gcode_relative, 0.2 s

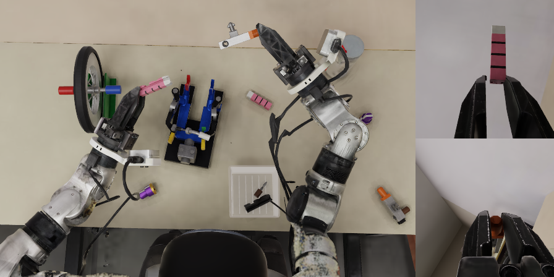R 415 -59 279, 63 71 31, 49 -5 -87, 12. L 326 134 215, 85 -43 31, 22 -24 -94, 12. Camera 72 8 938, 25 1 -97, 5 -100 0

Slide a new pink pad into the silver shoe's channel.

T1 G91 G1 X0.0 Y0.0 Z0.0 A0.0 B0.0 C0.0 S0.0
T2 G91 G1 X8.5 Y-11.9 Z4.5 A2.9 B-2.7 C0.6 S0.0
